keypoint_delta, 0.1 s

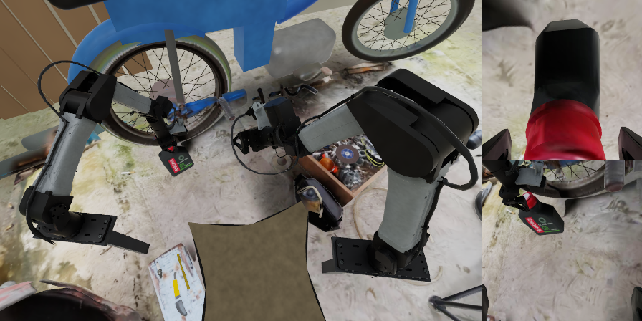R -11 588 418, -63 62 46, 75 34 57, 96. L -374 829 557, -1 100 -1, 49 0 -87, 73. Camera 1034, -5 87 49, 100 6 0

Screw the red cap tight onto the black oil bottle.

R500500500497498497503501502 L500500500498500505502500497
